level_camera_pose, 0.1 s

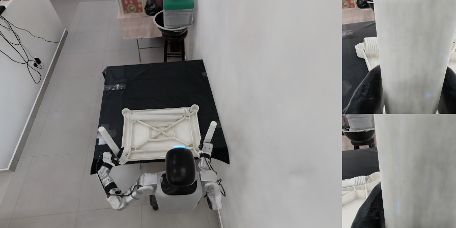R 205 957 455, 22 1 98, 98 -1 -22, 37. L -319 998 411, 35 5 94, 94 -2 -35, 38. Camera 1159, -1 84 55, 100 1 0
R551739364522501598598499478037 L420750353535505594594498465038

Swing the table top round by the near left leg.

R550738363520500598598501480050 L420750353535505594594498465000
